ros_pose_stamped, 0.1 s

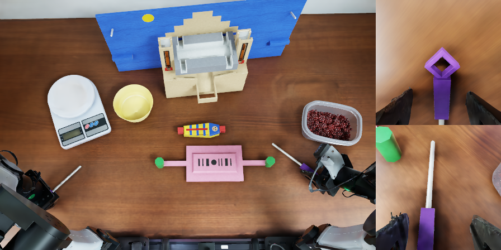R 225 -302 19, 49 54 -69, 77 -64 5, 56. L 143 443 16, -4 2 -100, 68 73 -1, 58. Camera 29 38 895, 35 1 -94, -1 -100 -1
right_pose: {position: {x: 0.2250, y: -0.3018, z: 0.0193}, orientation: {x: -0.828, y: -0.397, z: -0.368, w: 0.146}}
right_gripper: {position: 0.0561}
left_pose: {position: {x: 0.1431, y: 0.4430, z: 0.0159}, orientation: {x: -0.368, y: -0.930, z: -0.001, w: 0.022}}
left_gripper: {position: 0.0579}

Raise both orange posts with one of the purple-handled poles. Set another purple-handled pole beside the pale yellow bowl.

right_pose: {position: {x: 0.2176, y: -0.2929, z: 0.0152}, orientation: {x: -0.834, y: -0.378, z: -0.364, w: 0.170}}
right_gripper: {position: 0.0564}
left_pose: {position: {x: 0.1438, y: 0.4438, z: 0.0157}, orientation: {x: -0.371, y: -0.928, z: -0.003, w: 0.021}}
left_gripper: {position: 0.0580}
